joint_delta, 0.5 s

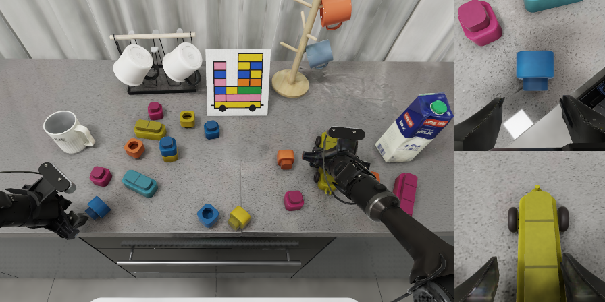R joints 8 89 -53 -48 20 62, 412 -279 49, 71 -14 -69, -20 -98 -1, 60. L joints 30 71 -52 -27 68 79, 236 344 74, 35 -23 -91, -61 -80 -4, 48. Camera -3 5 697, 55 -1 -84, 0 -100 1

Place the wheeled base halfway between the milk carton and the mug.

R492533516424479581501 L500500500500500500499
